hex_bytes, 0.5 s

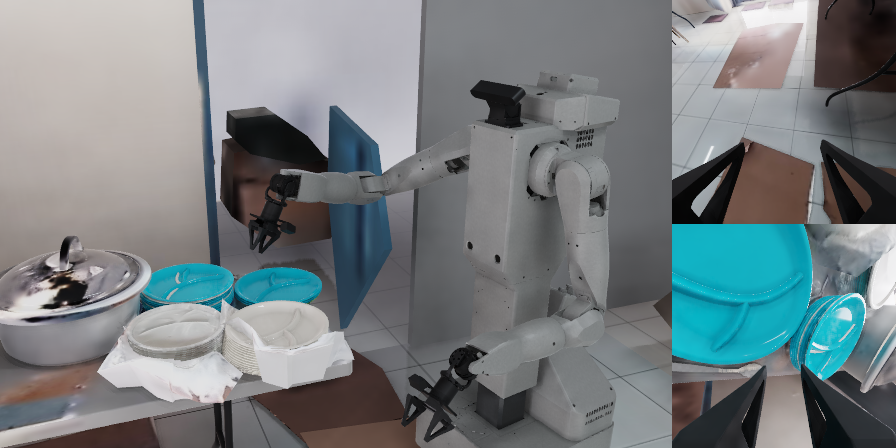R -240 786 1939, -36 85 -38, -57 -53 -62, 41. L 202 1077 1442, -63 62 -47, -50 15 86, 89. Base. Camera 922, 0 34 94, 100 0 0

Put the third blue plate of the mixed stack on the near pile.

60FA649A184C8007FC88D80080080080080080002E800800800
